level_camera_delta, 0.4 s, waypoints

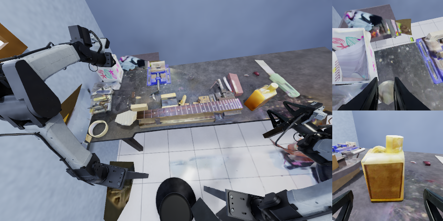R 481 483 274, -43 4 90, 90 0 43, 97. L -339 385 563, 11 70 70, 99 0 -15, 23. Camera 564, -7 86 51, 100 8 0

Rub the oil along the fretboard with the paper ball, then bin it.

R500500500500500500501 L452481541509480500494
